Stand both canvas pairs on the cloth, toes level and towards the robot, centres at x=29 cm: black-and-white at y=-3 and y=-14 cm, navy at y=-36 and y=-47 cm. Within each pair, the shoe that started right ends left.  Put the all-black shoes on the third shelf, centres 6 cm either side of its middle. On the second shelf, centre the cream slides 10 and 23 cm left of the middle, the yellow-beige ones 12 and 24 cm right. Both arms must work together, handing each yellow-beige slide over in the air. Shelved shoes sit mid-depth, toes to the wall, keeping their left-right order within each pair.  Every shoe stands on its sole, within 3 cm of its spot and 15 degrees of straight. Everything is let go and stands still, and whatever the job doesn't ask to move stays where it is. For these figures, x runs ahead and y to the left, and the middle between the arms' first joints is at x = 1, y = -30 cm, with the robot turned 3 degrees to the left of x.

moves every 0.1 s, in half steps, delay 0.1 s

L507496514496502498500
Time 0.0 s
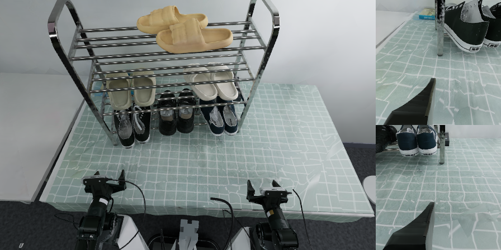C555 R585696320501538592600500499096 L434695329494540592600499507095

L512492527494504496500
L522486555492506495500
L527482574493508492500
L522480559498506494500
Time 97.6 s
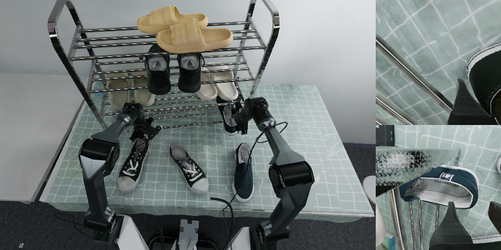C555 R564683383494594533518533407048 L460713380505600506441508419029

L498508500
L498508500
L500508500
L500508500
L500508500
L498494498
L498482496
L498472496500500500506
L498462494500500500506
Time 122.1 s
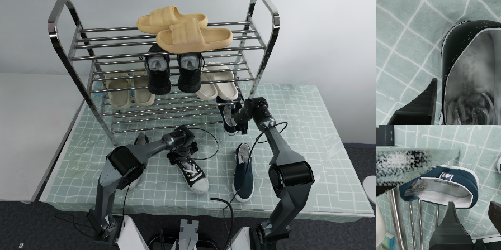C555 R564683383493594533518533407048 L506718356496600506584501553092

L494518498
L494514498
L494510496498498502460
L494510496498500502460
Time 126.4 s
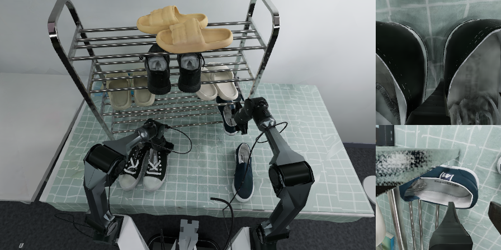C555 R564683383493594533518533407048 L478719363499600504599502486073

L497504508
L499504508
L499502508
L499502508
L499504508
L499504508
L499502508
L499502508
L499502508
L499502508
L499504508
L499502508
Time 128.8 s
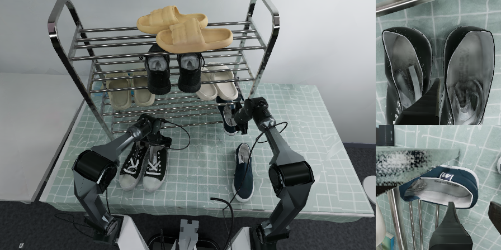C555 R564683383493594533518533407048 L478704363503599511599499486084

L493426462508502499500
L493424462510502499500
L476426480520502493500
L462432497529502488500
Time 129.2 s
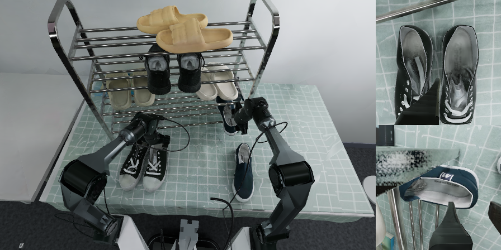C555 R564683383493594533518533407048 L476693359505598519599498485084

L445442514537502483500
L440450526543502481500
L438462531545502481500
L440466530547502481500
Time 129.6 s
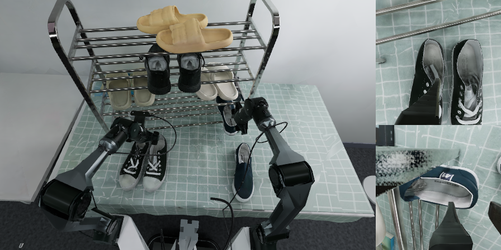C555 R564683383493594533518533407048 L465686364514590541599492485084

R500520500492500499500 L442468530547502483500
R500538498486500497500 L444466530549500484500
R500550498482500497500 L450462530549496488506
R500554496480500495500 L454460529549492490506
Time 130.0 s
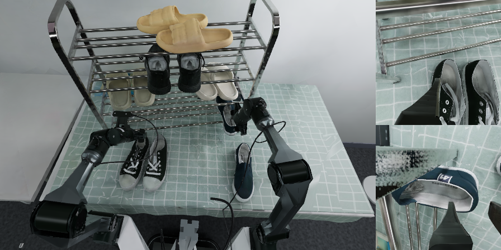C555 R564688383494596528518528406048 L454683369520575563598487484087

R500550496480500495500 L464458529548486497505
R500548496480500495500 L472456526546480503500
R500530496486500497500 L480454526545476507500
R500514496492500499500 L486454523543474509500
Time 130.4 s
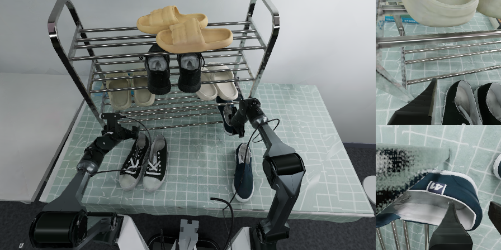C555 R564696383496598518519518403048 L446678375510556582599491494092

R500502498496500500460 L488452523541474509500
R500496498498500500460 L486452523541474509500
R500498498498500500467 L489450521532476506500
R500496498500500500479 L493456519524478504500
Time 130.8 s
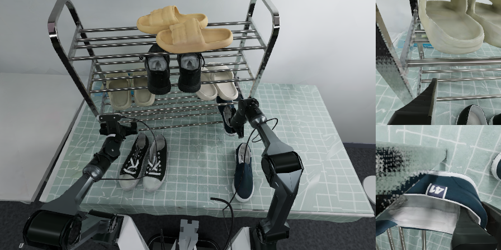C555 R565697382497599515519516403021 L442670379492536593600498509092

R498492500502500500480 L497466514514484503500
R498492502502500500481 L501470514510488503500
R498490502502500500482 L509478511506494502500
R498490504 L513480509504496500500
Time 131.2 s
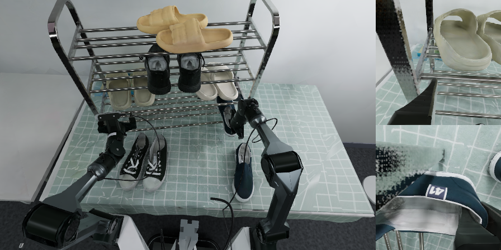C555 R565698382497599514519515403019 L439666380481529594598500520092

R498488504 L513480509504498500500
R498488504 L515478509504498500500
R498488504 L515478509502498500500
R498488504 L515478509502496500500
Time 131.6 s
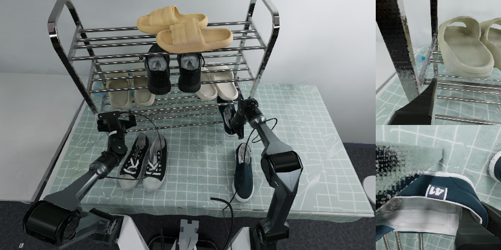C555 R565698382497599514519514403018 L439663381476527593597501524092

R498488504 L515484509
R498486504 L517490507
R498488504 L519494507500506498500
R500488504 L521496507500508498500
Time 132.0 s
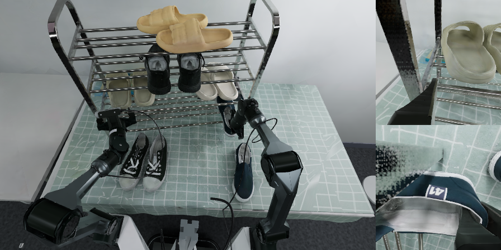C555 R565698382497599514519514403018 L438662382473526593596502528092

R498486506 L521496507500506496500
R498486504 L520496505500506496500
R500486504 L520496505500508498500
R498486504 L521494507500508498500
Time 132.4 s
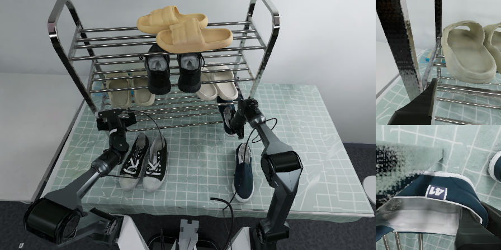C555 R565698382497599514519514403018 L438662382473526593596501528092

R498486506 L521494507502508498500
R498486506 L521494507502508498500
R498486504 L520496505500508498500
R498486506 L520496505500508496500
R498486506 L520496505500508496500
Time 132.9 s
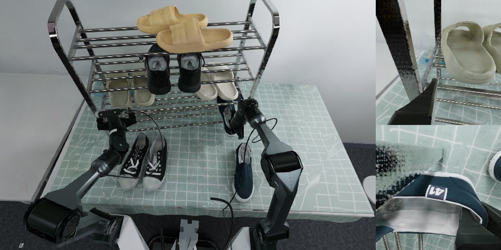C555 R565698382497599514519514403018 L438662382473526593596502527092

R498486506 L520498505500506496500
R503478480 L522498504500508496500
R505470454502496500490 L520496505500508496500
R495472432498482498490 L520496505500506496500
R483474429496468494490 L520496505500508496500
R474474440498456494490 L520496505500508496500
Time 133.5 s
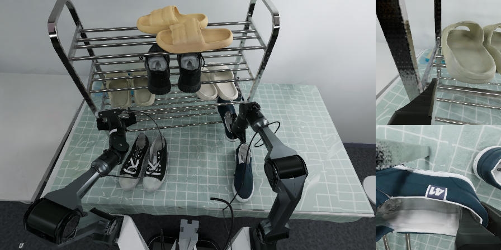C555 R564697372498600509526509404018 L438662382473526593596502528092

R474476448500452494490 L520496505500508496500
R483478459504450494490 L522496504500508498500
R487478465506450494490 L522496504500508498500
R492478474506450494490 L522496504500508496500
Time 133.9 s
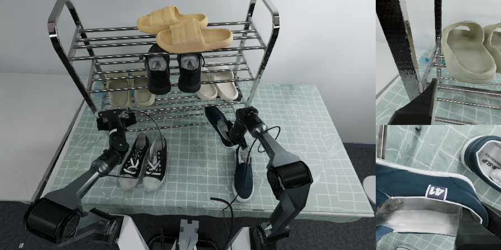C555 R560695363498600505551505414018 L438662382473526593596502528092

R495480482506450496490 L520496505500508496500
R497482488506448496490 L520496505500508498500
R497484490506448496490 L520496505500508496500
R496486494506448496490 L520496505500508496500
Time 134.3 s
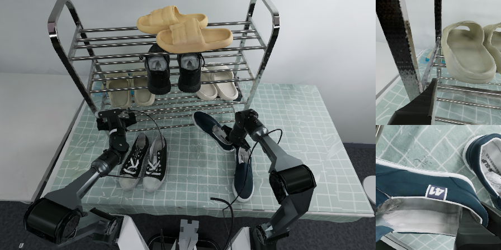C555 R560695359499600504573503432018 L438662382473526593596502528092

R496486496506450496490 L522496504500508498500
R496486498508450495490 L522496504500508496500
R496486500508450497490 L522496504500508496500
R496486502506450498490 L520496505500508498500
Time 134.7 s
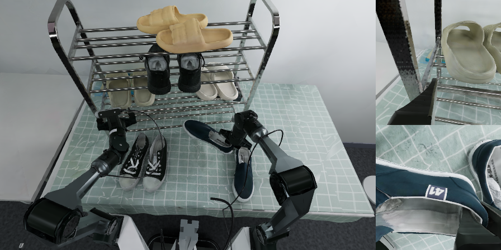C555 R559695358500600504589502455018 L438662382473526593596502528092

R494486506506448498490 L520496505500508498500
R494486506506450498490 L520496505500508496500
R492488507506450498490 L520496505500508496500
R491488509506450498490 L520496505500508498500
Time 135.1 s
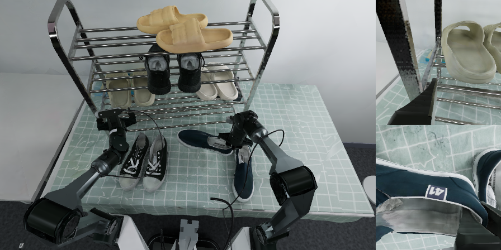C555 R559695358501600504598500482018 L438662382473526593596502528092

R491488509506448500490 L523496506500508498500
R489490511506448500490 L522496504500508496500
R487490513506450498490 L520496505500508496500
R483492513506450498490 L520496505500508498500
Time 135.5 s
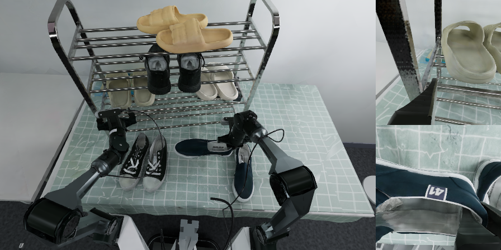C555 R559695358501600504599499511018 L438662382473526593596502528092

R479492514506450498490 L520496505500508498500
R477494514506450498490 L523496506500508496500
R475494514506450498490 L520496505500508496500
R473496514506450498490 L522496504500508498500
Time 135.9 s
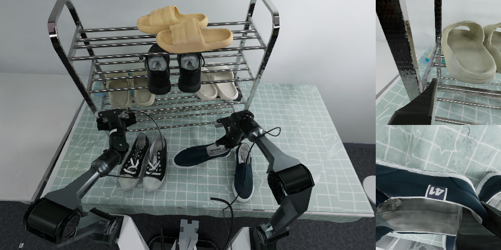C555 R556696358501600505592497538018 L438662382473526593596502528092

R469496514506450498490 L522496504500508496500
R467496516506450498490 L520496505500508496500
R465498517506450498490 L520496505500508498500
R465498517506450498490 L523496506500508498500
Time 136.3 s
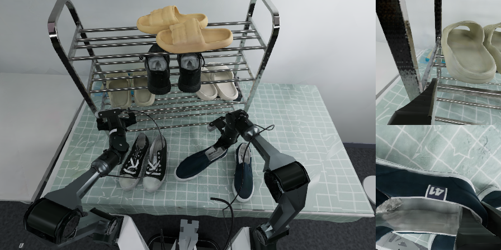C555 R552697359502600505578495563018 L438662382473526593596502528092

R465500517506450498490 L522496504500508496500
R463500517508450497490 L520496505500508496500
R463502519506450498490 L520496505500508498500
R463502519506450498490 L520496505500508496500
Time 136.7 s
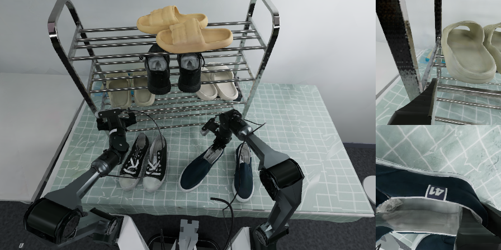C555 R546698361502600507557493582018 L438662382473526593596502528092

R463504521506450498490 L522496504500508496500
R463508521504450498490 L523496506500508498500
R464510523504450498490 L522496504500508498500
R466520531500452496490 L520496505500508496500
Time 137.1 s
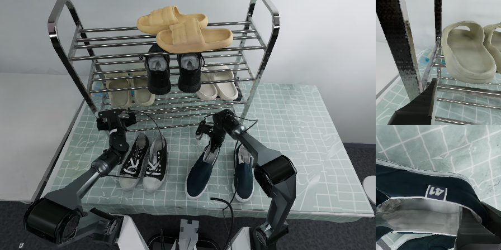C555 R541701364502600508532492594018 L438662382473526593596502528092

R469528538496454496490 L520496505500508496500
R480520528496470498490 L520496505500508496500
R492520523496482498490 L522496504500508496500
R497518516494492500490 L523496506500508496500
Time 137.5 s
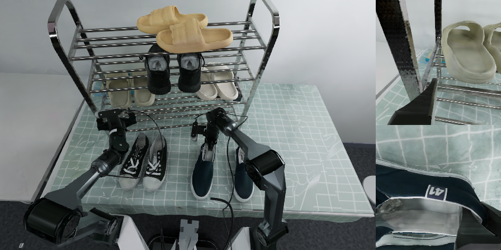C555 R537706370502600507512492599017 L438662382473526593596502528092

R497518516492494501490 L523496506500508496500
R501518514492496501490 L522496504500508498500
R503514510492500503490 L522496504500508496500
R504510506494502502490 L521494507502508496500
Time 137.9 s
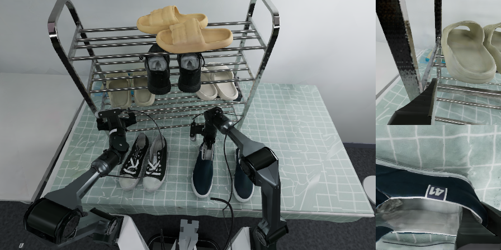C555 R536711373502600505509495599017 L438662382473526593596502528092

R504508504 L520496505502508498500
R502510506 L520496505500508498500
R502510506 L520496505500508496500
R503510508496500502490 L520498505500506496500
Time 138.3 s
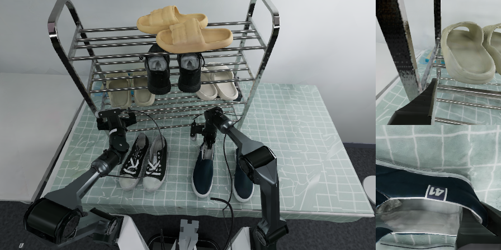C555 R537713373502600503509496600017 L438662382473526593596502527092

R500506506 L520498505500506496500
R500502504 L520498505500506496500
R502498502 L520496505500506496500
R502496502 L520496505500508496500
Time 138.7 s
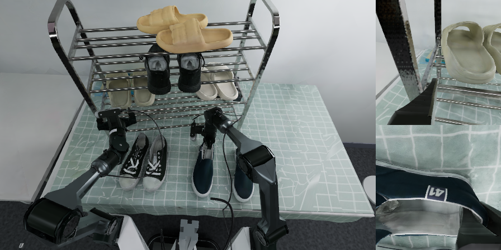C555 R536714374502600503508497600016 L438662382473526593596501528092

R502496502 L520496505500508498500
R502496502 L520496505500508498500
R502496500 L520496505500508498500
R502496500 L520496505500508498500
R502496500 L520496505500508498500
R502496500 L520496505500508498500
R502496500 L518496505500506498500
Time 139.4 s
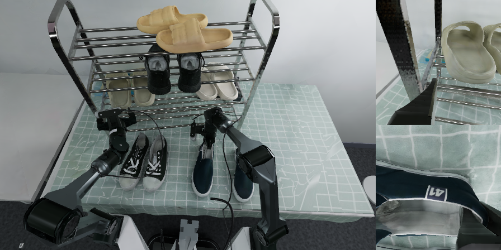C555 R536714374502600503508497600016 L438662382473526593596501527092

R502496500 L516496505500506498500
R502496498 L510498503
R500496498 L508500501
R500498498 L506500502
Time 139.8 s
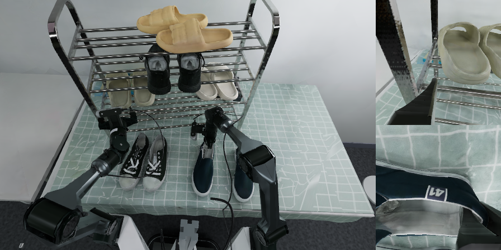C555 R537714375501600503509497600016 L440661382475526593597501526092

R500498498 L506500502
R500498496 L506500502
R500498496 L506500502
R500498496 L506500502
R500498496 L506500502
R500498496 L504500502
R500498496
R500498496
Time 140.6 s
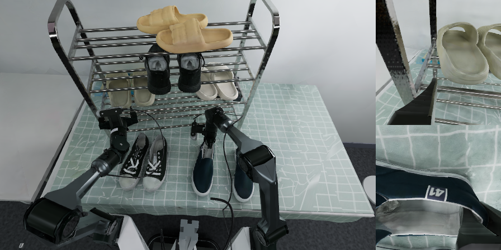C555 R537714375501600503509497600016 L440661382476526593597500525092

hold
hold
hold
hold
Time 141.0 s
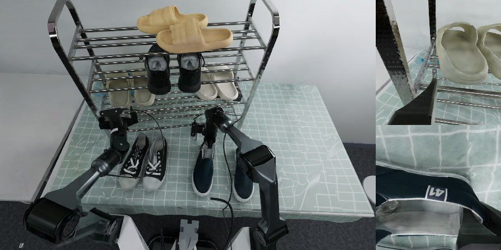C555 R537714374501600502509498600016 L441661382476526593597500525092

hold
R498498500500500500523
R498498500500500500523
R498498500502500500517
R500504496
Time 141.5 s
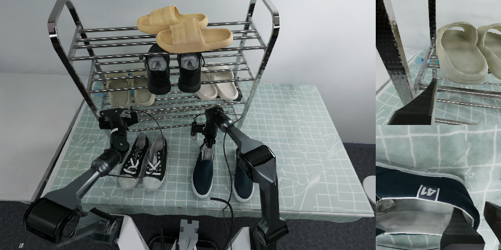C555 R537713375501600503509497600037 L441661382476526593597500525092

R500506496
R500506498
R500508498
R500494496504500498500
R500480496508500497500
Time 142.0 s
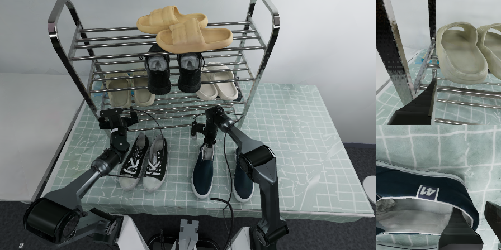C555 R537712374501600503509497600037 L441661382476526593597500525092

R500472496512502497505
R500468498516502497505
R500480502512502497500
R500494506508500497500
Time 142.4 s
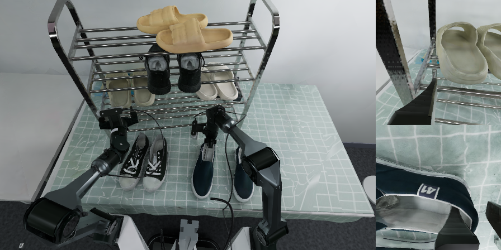C555 R537706373501600507510493599041 L441661382476526593597500525092

R501506508
R503510508
R503510508
R501510508
R501510508
R503510508
R501510508
R501510508
R501512508
R501510508
R503510508
R502490502512500497500
R502470496520500497500
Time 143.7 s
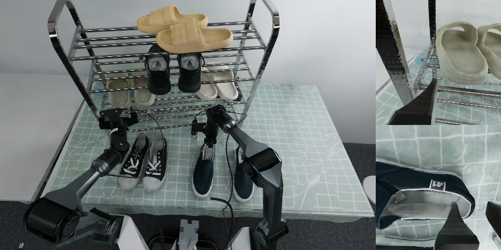C555 R537705372501600508510492599041 L441661382476526593597500525092

R509464489522512496500
R519466491520524499500
R531482490514536501500
R539492491508542501500
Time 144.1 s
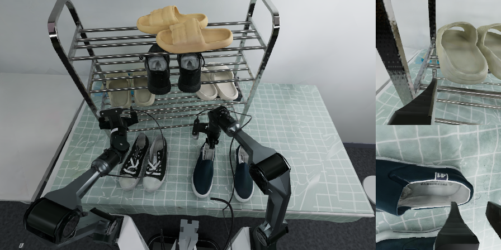C555 R539697368502599516520484597041 L441661382476526593597500525092

R543502491506546504500
R548506493504548504500
R550508494502550506511
R550508496502550506511
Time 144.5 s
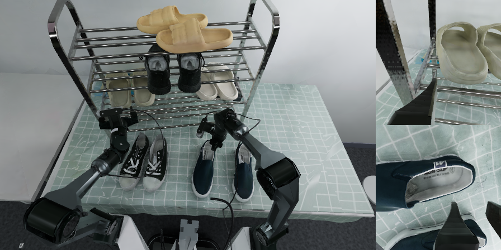C555 R546696365504599515545485588046 L441661382476526593597500525092

R550510494502550506514
R546510493502550506510
R546510493500550506513
R544510493501550508510
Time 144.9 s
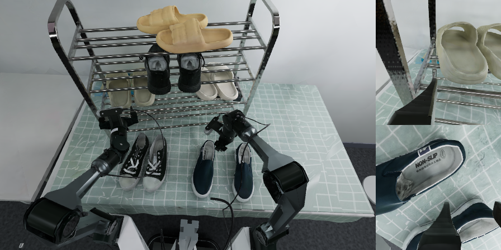C555 R554696362506599512568487572064 L441661382476526593597500525092

R545512491501548508513
R545512489501548508510
R545512489501550508513
R545512491501550508509
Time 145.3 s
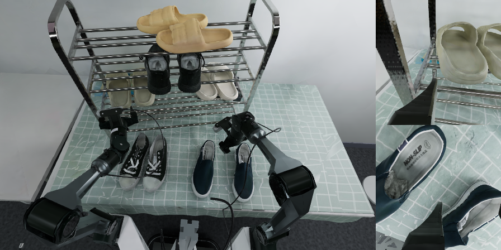C555 R561696358505599509585491552081 L441661382476526593597500525092

R543514491500550506509
R543514491500550506506
R543514491500550506500
R542514493500546506500
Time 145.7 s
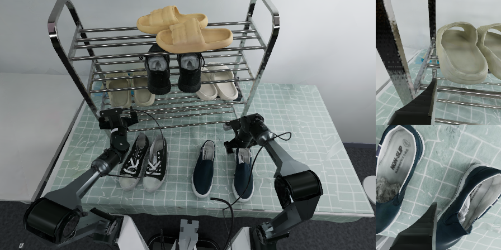C555 R568696355504600506596495526089 L441661382476526593597500525092

R532514498502534504500
R526514498502528504500
R524514500502524504500
R522514500502524502500
